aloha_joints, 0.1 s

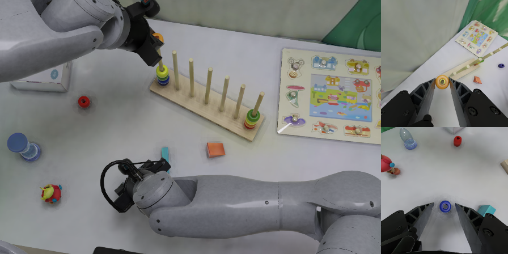R joints -40 -68 -13 -111 91 31 -55, 251 120 40, 31 39 -87, 79 -61 0, 44. L joints -24 -44 35 -101 -107 40 4, 488 96 248, 36 -35 -87, -70 -71 0, 27. Camera 81 -39 1092, 28 4 -96, 16 -99 0
[-0.412, -0.769, 0.611, -1.771, -1.859, 0.701, 0.063, 0.34, -0.698, -1.190, -0.219, -1.933, 1.585, 0.547, -0.959, 0.56]

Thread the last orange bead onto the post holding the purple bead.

[-0.402, -0.772, 0.617, -1.768, -1.853, 0.687, 0.063, 0.00, -0.700, -1.193, -0.225, -1.921, 1.575, 0.543, -0.947, 0.57]
